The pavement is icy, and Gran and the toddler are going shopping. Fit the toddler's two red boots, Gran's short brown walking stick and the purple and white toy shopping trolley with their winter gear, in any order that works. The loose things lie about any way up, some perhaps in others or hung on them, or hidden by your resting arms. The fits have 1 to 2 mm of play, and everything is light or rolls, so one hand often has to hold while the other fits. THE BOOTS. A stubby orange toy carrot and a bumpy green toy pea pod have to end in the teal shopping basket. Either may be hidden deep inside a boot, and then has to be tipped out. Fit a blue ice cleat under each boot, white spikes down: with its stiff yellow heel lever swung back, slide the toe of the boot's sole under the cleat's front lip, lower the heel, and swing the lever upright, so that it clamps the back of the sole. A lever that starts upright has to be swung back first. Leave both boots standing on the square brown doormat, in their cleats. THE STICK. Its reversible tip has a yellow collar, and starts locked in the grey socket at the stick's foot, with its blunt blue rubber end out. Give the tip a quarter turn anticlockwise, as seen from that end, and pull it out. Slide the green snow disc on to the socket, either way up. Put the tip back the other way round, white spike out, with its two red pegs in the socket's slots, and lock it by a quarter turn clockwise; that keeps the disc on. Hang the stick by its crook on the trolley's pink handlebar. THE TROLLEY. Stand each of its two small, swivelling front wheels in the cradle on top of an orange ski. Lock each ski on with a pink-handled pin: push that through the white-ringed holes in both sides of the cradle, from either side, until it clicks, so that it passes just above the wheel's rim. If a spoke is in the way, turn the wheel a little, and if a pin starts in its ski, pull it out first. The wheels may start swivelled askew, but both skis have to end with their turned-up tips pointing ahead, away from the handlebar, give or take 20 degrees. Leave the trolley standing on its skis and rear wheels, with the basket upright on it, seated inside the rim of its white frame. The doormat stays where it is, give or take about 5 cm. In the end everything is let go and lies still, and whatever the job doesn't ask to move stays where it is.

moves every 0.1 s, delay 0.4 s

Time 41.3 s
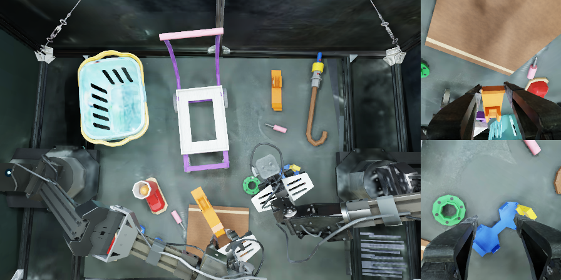C581 R548692255503591542590479538042 L509691215485595528415502448025

R489496497492518510500
R489496498493518510500
R489495497493518510500
R488494497492518510500
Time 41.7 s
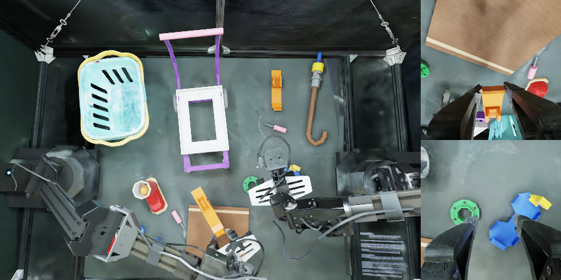C581 R545691254500594534598493517042 L509691215485595528415502448025

R488493498492518510500
R488493499492518509500
R488493498492518509500
R487492499492518509500
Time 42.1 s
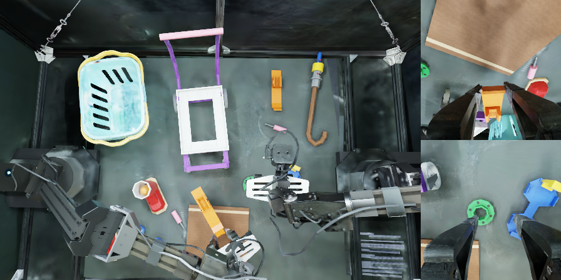C581 R542690253497596528600505496042 L509691215485595528415502448025

R487492499492518509500
R487491499492518509500
R487491500491518509500
R487491501491518509500
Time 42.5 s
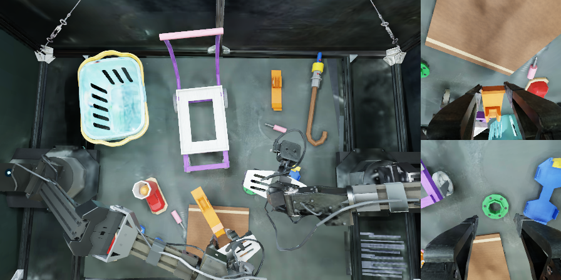C581 R538688253491598520594515469042 L509691215485595528415502448025

R487490501491518509500
R486489501491518509500
R486489501491518508500
R487489501491518508500
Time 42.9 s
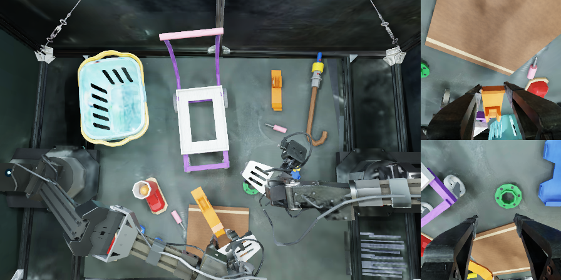C581 R534686253485598514581520445042 L509691215485595528415502448025

R486489502491518508500
R485489503491517508500
R484489503490517508500
R484489504490518508500
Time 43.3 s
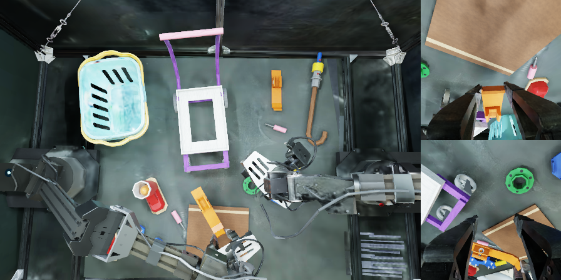C581 R530682253478597508563521425042 L509691215485595528415502448025

R482491505490518507500
R480492505490518507500
R474500507489517506495
R470508509489517504495
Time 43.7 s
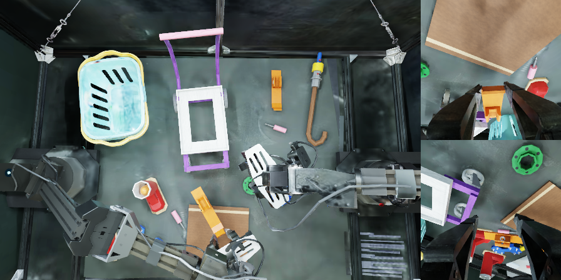C581 R525679254471596504542516411042 L509691215485595528415502448025

R478509507492511502500
R483514505496505500500
R484517504497502499500
R485518504498502499500
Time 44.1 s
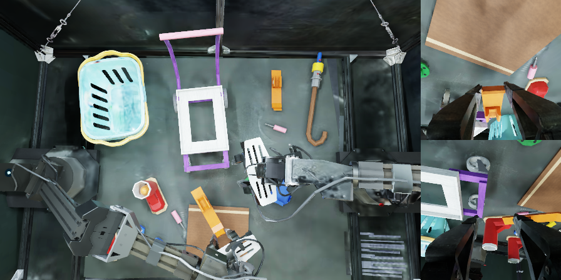C581 R517677257464593500519507402038 L509691215485595528415502448025

R486515504
R489513503498501499500
R491512502
R492509502
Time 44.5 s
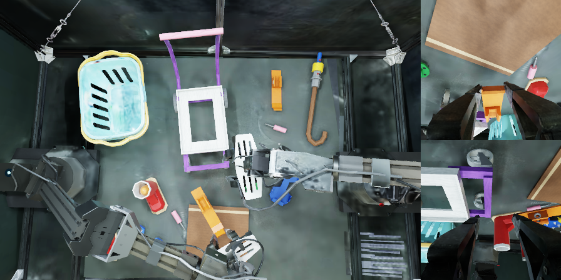C581 R512681259464593498513503401038 L509691215485595528415502448025

R493509501
R493509501499500500500
R494509502
R494509501499500499500
